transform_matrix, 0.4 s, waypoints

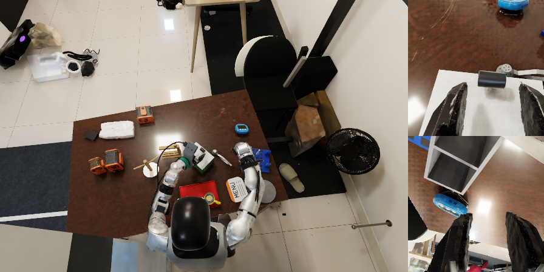R 413 -213 113, 43 -7 -90, -21 96 -18, 29. L 402 -10 112, 65 -63 -43, -70 -71 -1, 49. Camera -32 -31 1135, 46 0 -89, -3 -100 -1
right matrix: -0.877 -0.213 0.431 0.413 -0.270 0.960 -0.074 -0.213 -0.398 -0.181 -0.899 0.113; gripper: 0.029
left matrix: 0.299 -0.703 0.645 0.402 -0.304 -0.711 -0.634 -0.010 0.905 -0.007 -0.426 0.112; gripper: 0.049

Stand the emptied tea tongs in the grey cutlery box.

right matrix: -0.706 -0.643 0.299 0.367 -0.671 0.741 0.008 -0.154 -0.226 -0.195 -0.954 0.068; gripper: 0.030
left gripper: 0.050
